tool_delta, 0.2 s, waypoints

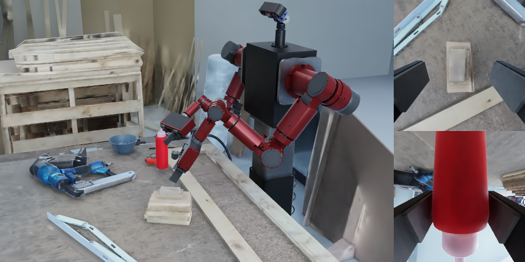R -155 724 1874, -64 50 -58, 67 1 -74, 55. L -76 700 1472, -51 86 5, 9 -1 100, 78. Camera 893, 0 34 94, 100 0 0

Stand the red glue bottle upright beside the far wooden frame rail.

R509500505500500500493 L499500500500500499499
